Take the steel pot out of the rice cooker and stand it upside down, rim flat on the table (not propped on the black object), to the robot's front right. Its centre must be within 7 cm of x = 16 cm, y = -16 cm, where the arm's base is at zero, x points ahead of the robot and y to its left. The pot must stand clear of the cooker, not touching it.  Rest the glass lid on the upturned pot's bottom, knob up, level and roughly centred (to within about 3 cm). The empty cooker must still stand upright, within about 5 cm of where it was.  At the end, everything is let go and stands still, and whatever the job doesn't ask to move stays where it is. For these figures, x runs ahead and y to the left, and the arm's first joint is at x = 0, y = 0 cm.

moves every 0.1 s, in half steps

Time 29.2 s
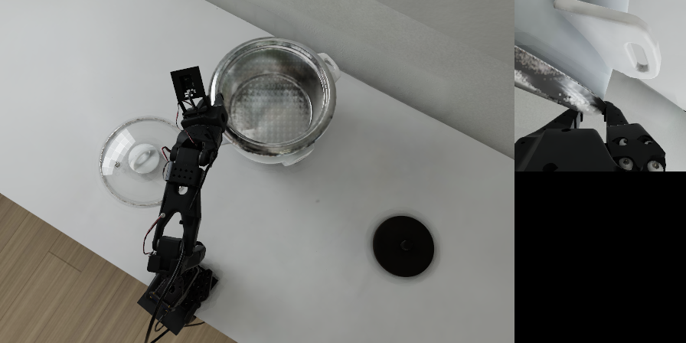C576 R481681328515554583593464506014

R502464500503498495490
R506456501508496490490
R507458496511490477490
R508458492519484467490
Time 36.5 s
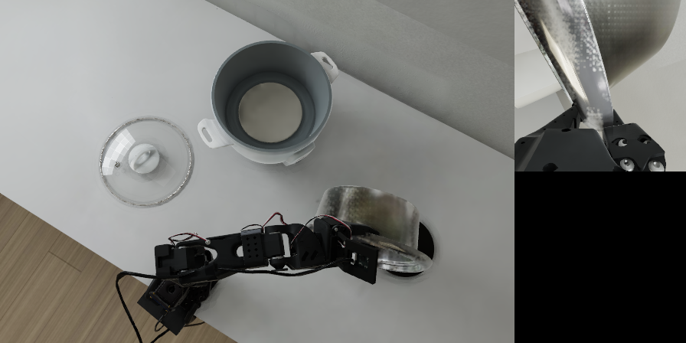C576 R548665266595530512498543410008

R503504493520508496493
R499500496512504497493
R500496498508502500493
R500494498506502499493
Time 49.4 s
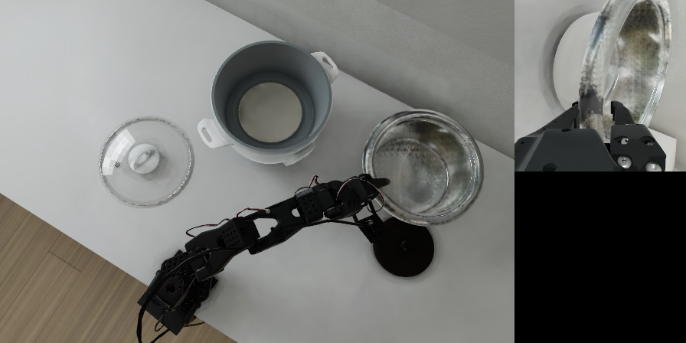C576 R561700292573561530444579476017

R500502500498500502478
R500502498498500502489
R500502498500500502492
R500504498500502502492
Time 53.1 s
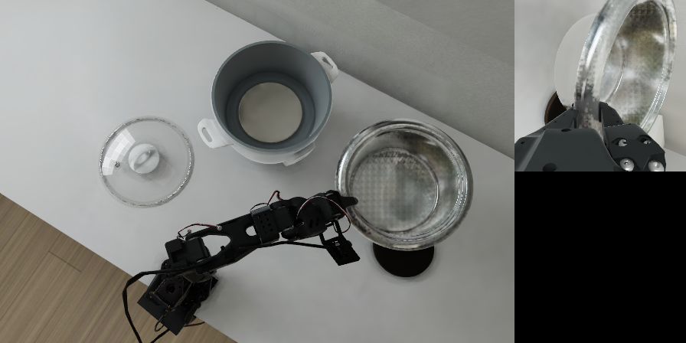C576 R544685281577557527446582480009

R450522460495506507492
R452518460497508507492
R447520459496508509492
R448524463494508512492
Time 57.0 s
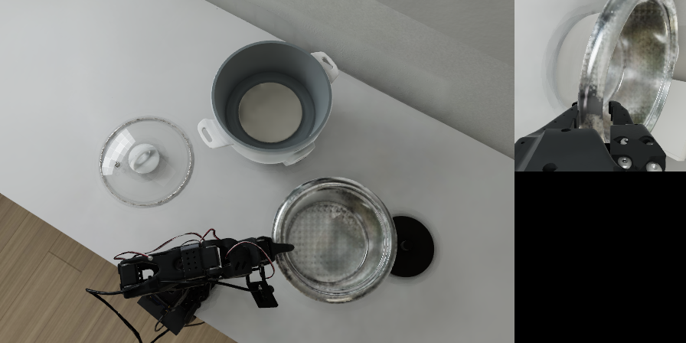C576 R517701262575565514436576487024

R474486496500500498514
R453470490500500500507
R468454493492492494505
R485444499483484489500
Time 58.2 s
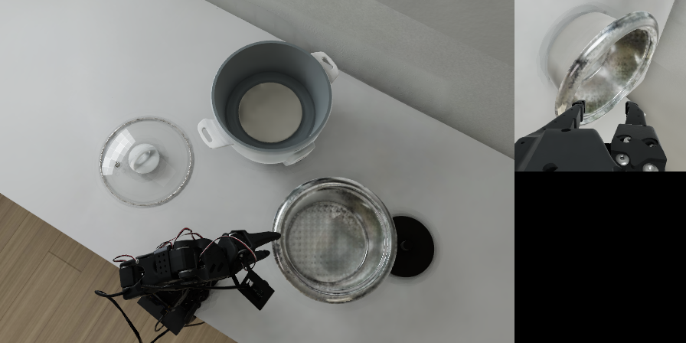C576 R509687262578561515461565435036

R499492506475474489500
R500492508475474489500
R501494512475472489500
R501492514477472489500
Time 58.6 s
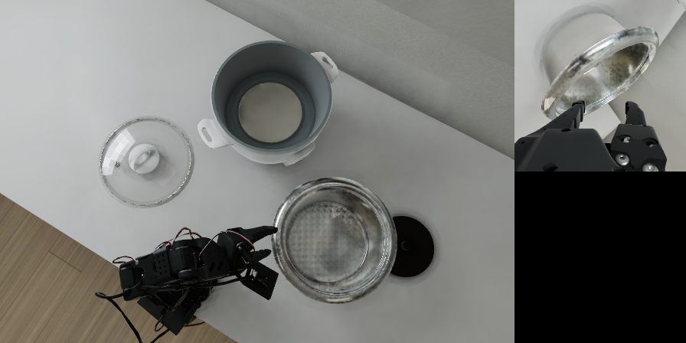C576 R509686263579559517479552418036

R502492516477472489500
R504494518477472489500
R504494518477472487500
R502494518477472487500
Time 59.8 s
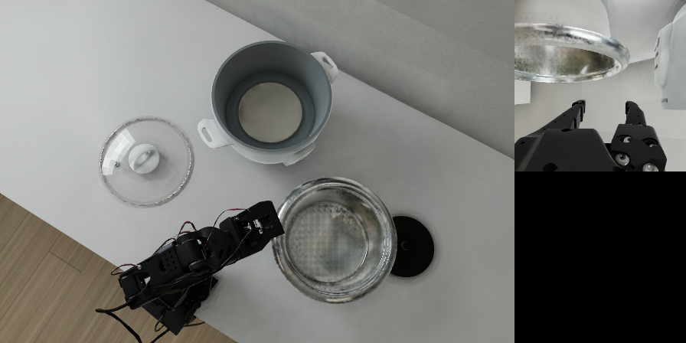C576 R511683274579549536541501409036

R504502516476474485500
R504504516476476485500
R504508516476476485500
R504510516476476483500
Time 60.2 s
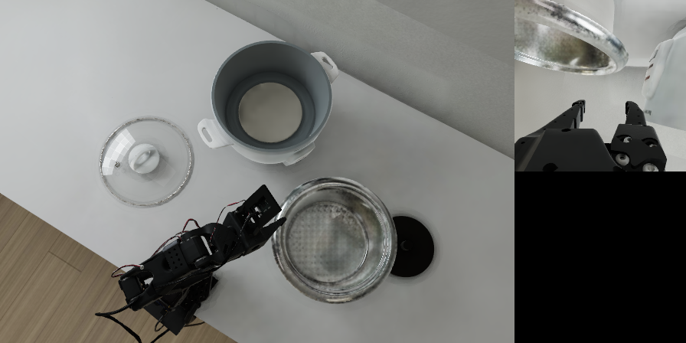C576 R512684276579547540553482417036

R504514516476476483500
R504516516476476483500
R504520516476476483500
R506520515476478483500
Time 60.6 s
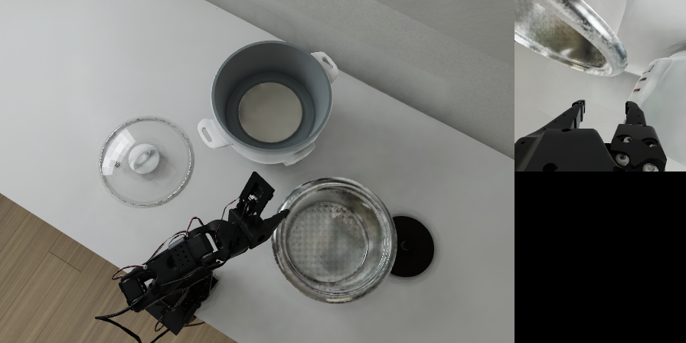C576 R513687280578544544562458434036

R505522513476480485500
R503518512480482486500
R502516510485486487500
R502514510487486489500
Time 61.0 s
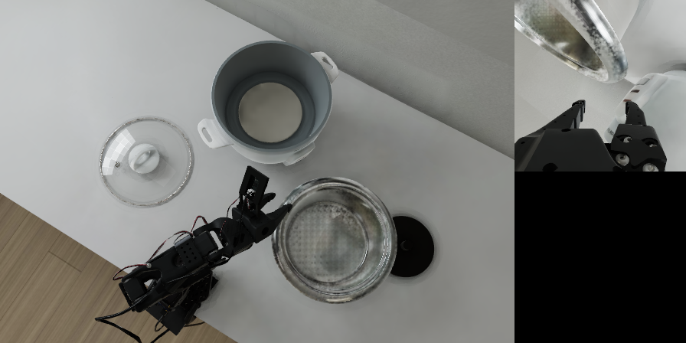C576 R514690282577542547563443447036

R502514510486488491500
R502514510486488491500
R502514508488488491500
R499508504492492494500
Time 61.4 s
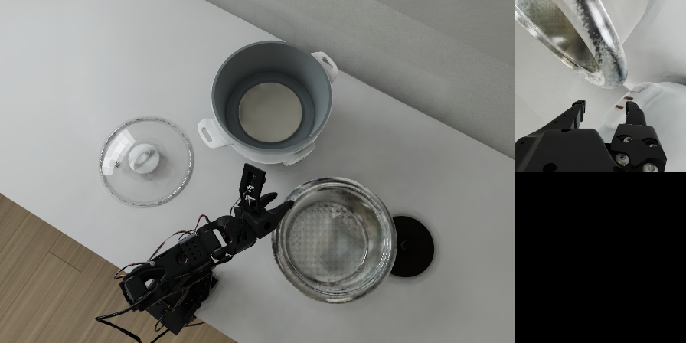C576 R515693283577542549563435457036

R497504503
hold
hold
hold
hold
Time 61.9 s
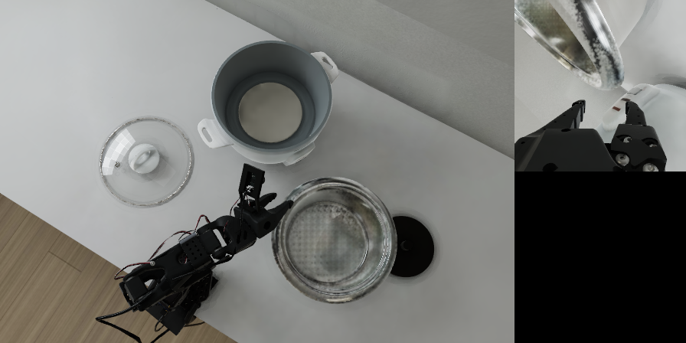C576 R515694283576542549563435458036

hold
hold
hold
R504512499500502500500
R507524496500504500500
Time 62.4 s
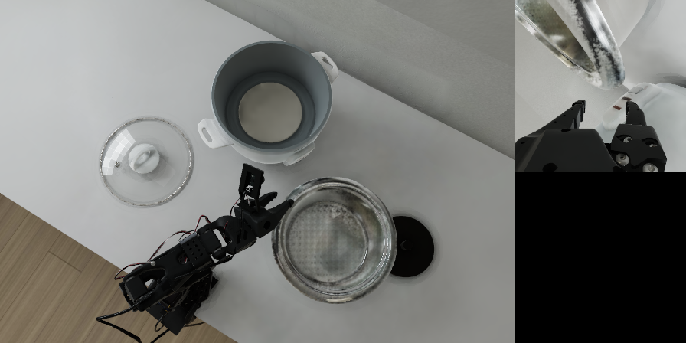C576 R515694284577540550562434458036

R506528492498504502500
R506522492498506502495
R508518492498506502495
R508516490498506502500
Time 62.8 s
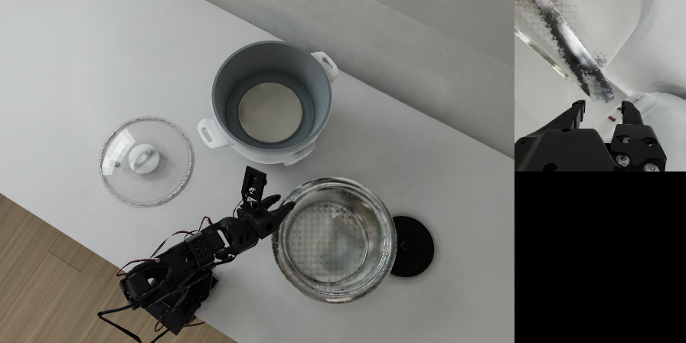C576 R516698283577541549562434457032

R506512492
R505514495498504502489
R505516495500504502489
R505518493498504502493
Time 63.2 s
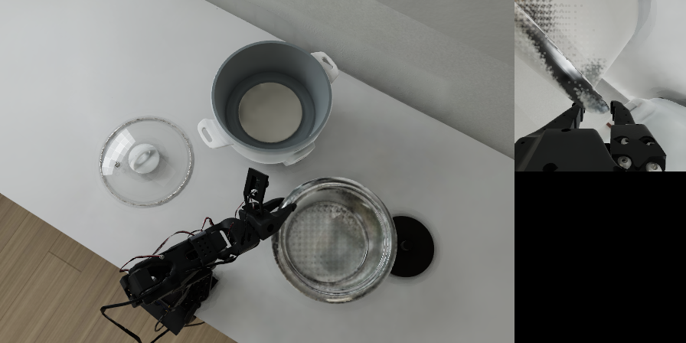C576 R517701283578540548561434456022

R503512493498504502478
R501508494498504502479
R501502496500502502490
R501502496500504502491
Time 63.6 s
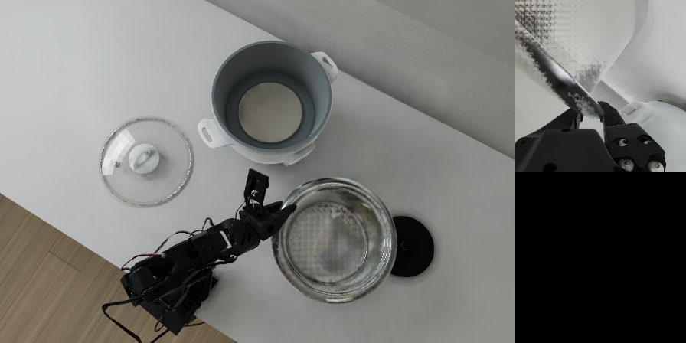C576 R517701283578541547561434457010

R501504496498502502491
R503502495
R501502496
R502500498
hold
R502486498499500496491
R501474496496498493491
R500468498494496491491
R500458502495496487491
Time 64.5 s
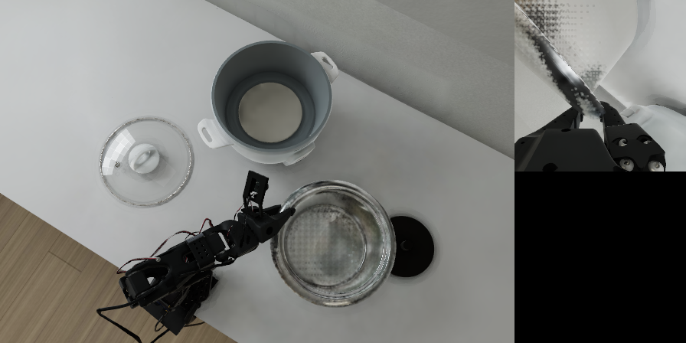C576 R516700281577545544562433460010

R502436502498494482491
R503418503497494478491
R505400505500494471491
R505390505503494467491
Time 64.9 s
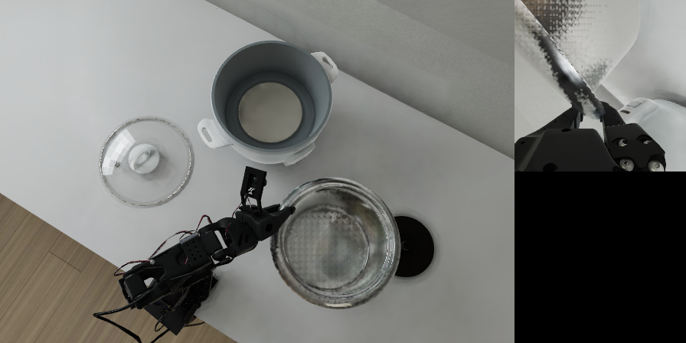C576 R516694280576548543563430467010

R505422505504496474491
R503454503506496480491
R501470504503496487491
R501470504503496487491
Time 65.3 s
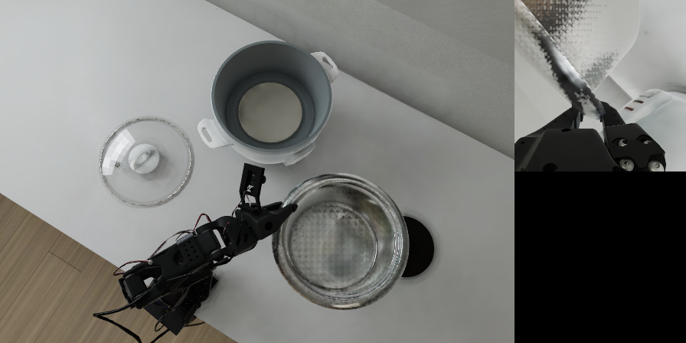C576 R516687280579544543559426467010

R501468504505496485491
R501468506505496485491
R501474504506498488491
R500482502504498491491
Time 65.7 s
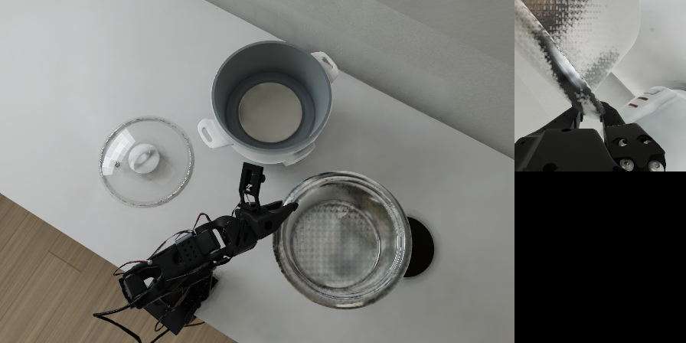C576 R516685280580541544557425467010

R498488502503498493491
R498492502
R500494502
hold
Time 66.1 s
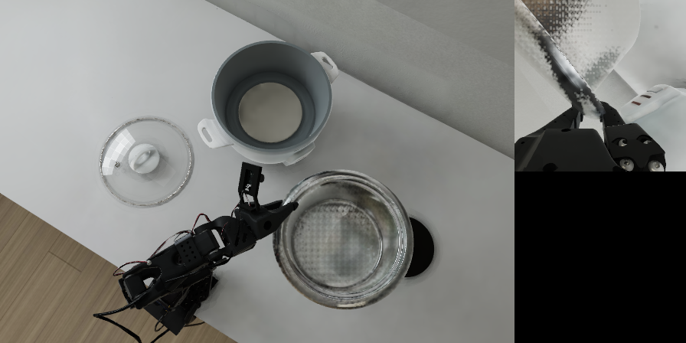C576 R517684280581539545555424467010

hold
hold
hold
R507480496509510510491
R515458494517520521491
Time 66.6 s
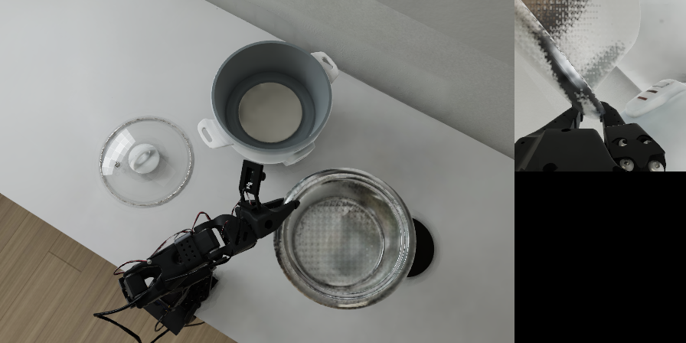C576 R517680281581539544556426462010

R521456491520524526491
R520468489519526529491
R520476489523526528491
R520480489524526525491
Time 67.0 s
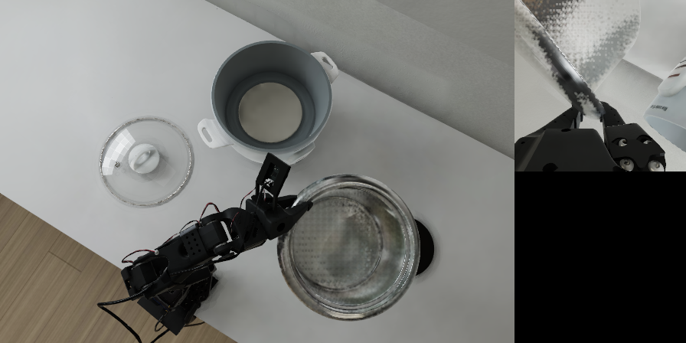C576 R521671279582544538558441443010

R518484488522526524491
R518486490524526523491
R518488490526526523491
R516492490524526523491
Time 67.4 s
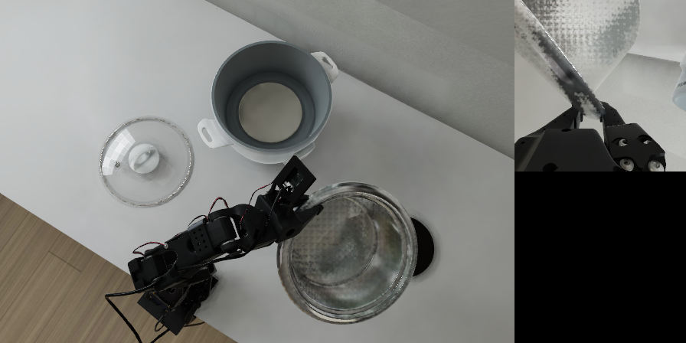C576 R525666278582547532552460424010

R516494490524526523491
R518496488526526523491
R518498488527528520491
R520500487527528520491
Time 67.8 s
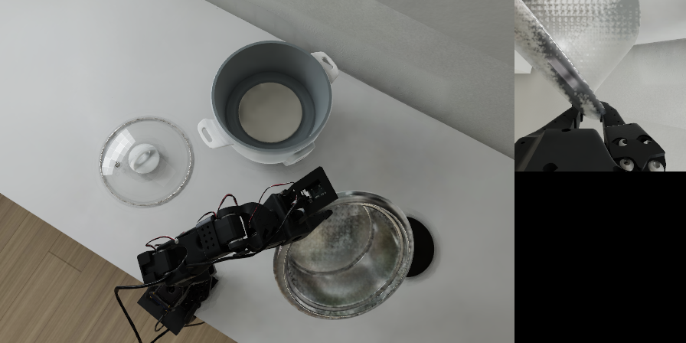C576 R528661276582550527539485409010

R522508487525528521491
R522510487527528519491
R522514487527528519491
R523516483528528516491
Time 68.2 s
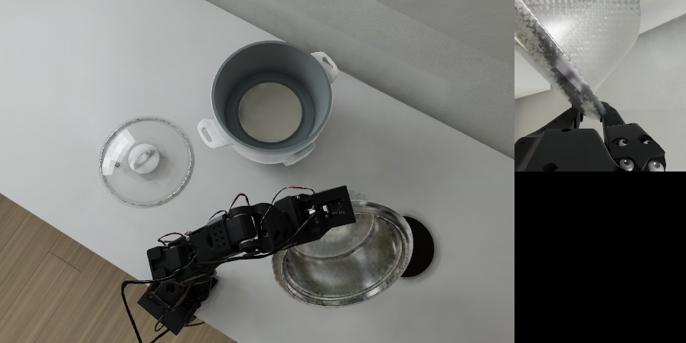C576 R532660275583551523525503403010

R527516482528528514491
R530514481529528512491
R530512481531530509491
R530510481532528507491
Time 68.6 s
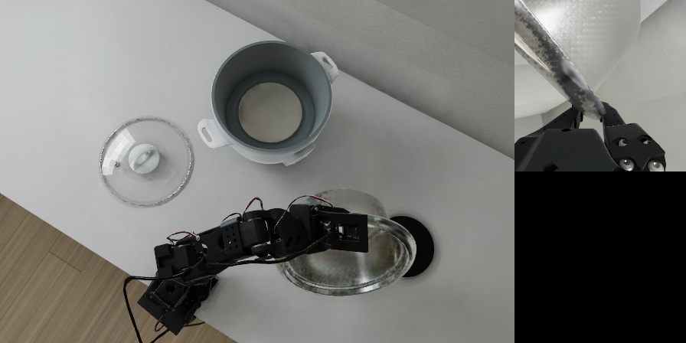C576 R538661271585550517503527404010

R530512481532528505491
R528512477532526505491
R526512480534526505491
R526518480534524507491
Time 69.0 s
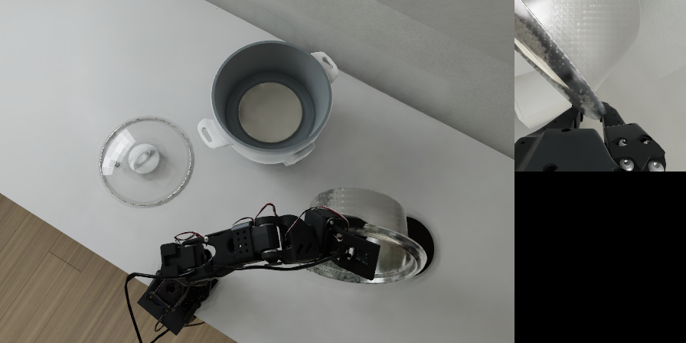C576 R544660267589544513489548413010

R515518486520516506491
R513524487520514506491
R515526486526516504491
R513520487523516503491
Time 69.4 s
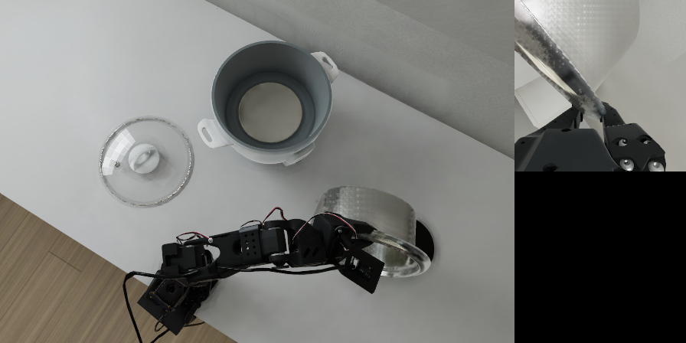C576 R547662266590542511482560422010

R509518486523514503491
R509518486523514501491
R509516488522514499491
R506512488520512499491
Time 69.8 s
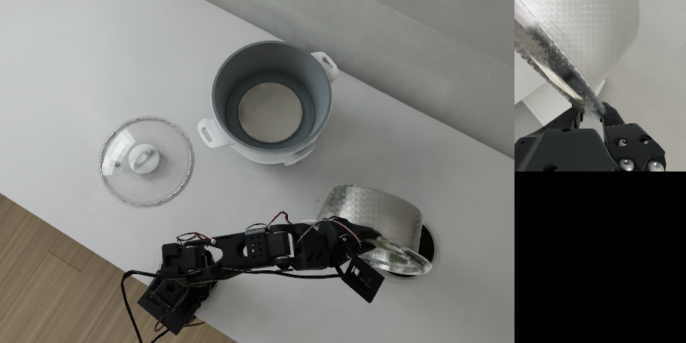C576 R549664264592538510478570432010

R500508492513508501491
R498506492507506503491
R499506494505504503491
R499504494507504503491
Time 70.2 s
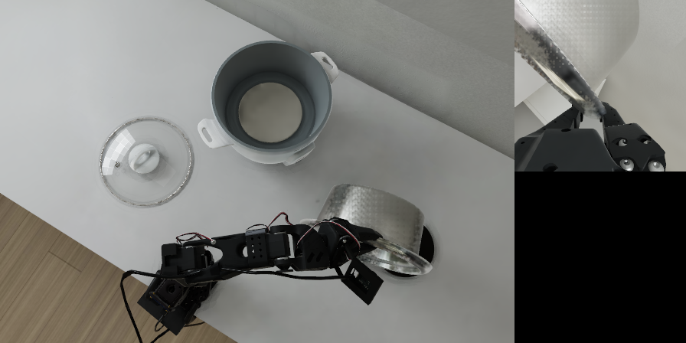C576 R549665264592538510478571433010

R499504494507504503491
R499502496
hold
hold
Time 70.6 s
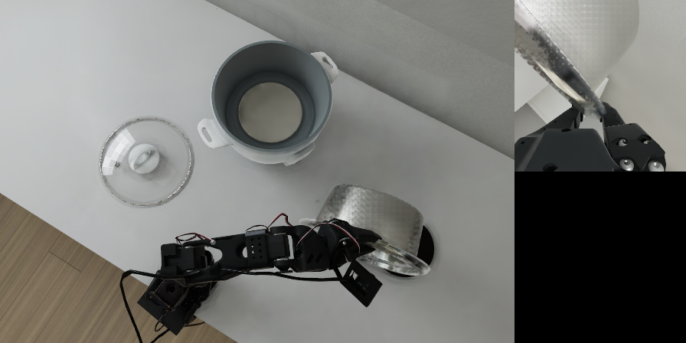C576 R549665263592539509476572435010

hold
hold
R495514489504506501491
R493530479510510500491
R487534472514514499491
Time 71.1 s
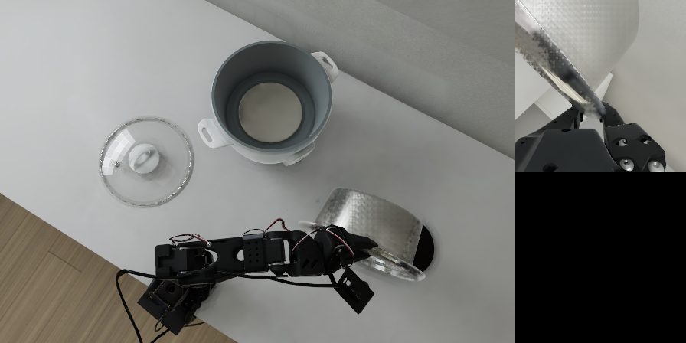C576 R548667261593537507474575439010

R483532469516514498491
R475526463521518491491
R470528458524522490491
R466532460525520492491
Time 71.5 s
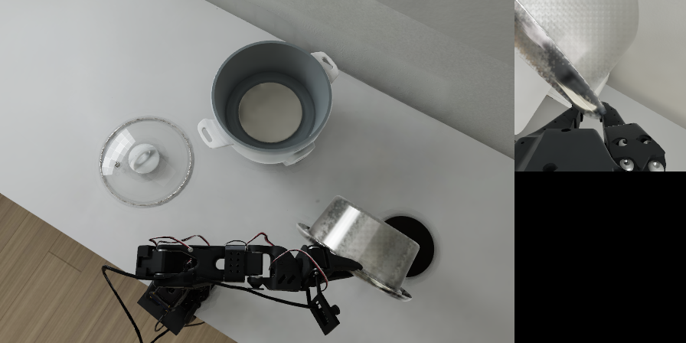C576 R541670252597525497476588458010

R465534463525520492491
R461540466524518490491
R458546469524518490491
R461548472523516495491
